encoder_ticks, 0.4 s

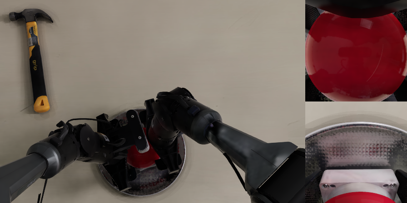R joints 34 124 -79 12 49 106, 282 -12 21, -8 14 -99, -95 -30 4, 84. L joints -35 111 -50 -45 24 78, 262 52 25, 9 -38 -92, -95 -31 3, 84. Camera 94 2 877, 32 -1 -95, -2 -100 0
2432,3456,1146,2183,2611,3255,84,1655,3310,1482,1530,2319,2937,84

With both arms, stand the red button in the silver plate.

2433,3449,1155,2185,2600,3258,99,1656,3295,1491,1519,2316,2956,99
